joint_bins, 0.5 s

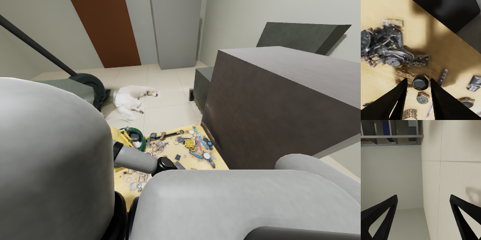R joints 34 37 17 -42 -88 -31 -86, -250 -452 -122, -99 -1 -11, 11 -1 -99, 89. L joints -52 44 -112 -122 -35 44 -46, 221 85 16, -1 1 -100, -71 70 2, 38. Torso joints 188. Base. Camera 64 59 629, 70 -1 -71, 0 -100 1

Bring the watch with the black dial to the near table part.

128 128 128 128 128 128 128 253 129 127 128 129 127 128 130 107 128 128 128 128
